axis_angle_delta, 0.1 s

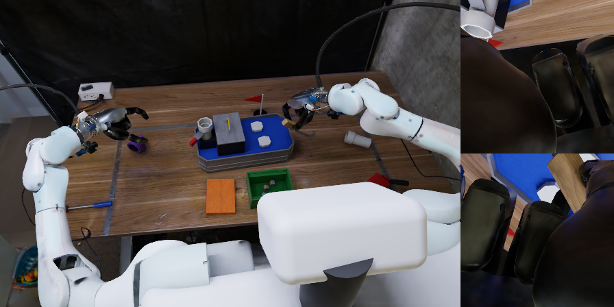R 524 -145 235, -7 32 -95, -98 -19 1, 14, tips 38 -145 240, 38 -169 240, 32 -137 143, 51 -142 133, 63 -144 118. L 530 340 264, 2 -62 -78, 100 3 0, 82, tips -52 121 237, -54 217 236, -17 148 143, 1 155 132, 19 160 122. Camera -149 142 1039, 58 -7 -81, -12 -99 0

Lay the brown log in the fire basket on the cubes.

right position: -1.2 -2.6 -2.6; rotation: -0.98 -0.11 0.14 6.8; gripper: 0.0; thumb: 0.0 0.0 0.0; index: 0.0 0.0 0.0; little: 0.0 0.0 0.0
left position: 0.0 0.0 0.0; gripper: 8.4; thumb: 0.0 0.0 0.0; index: 0.0 0.0 0.0
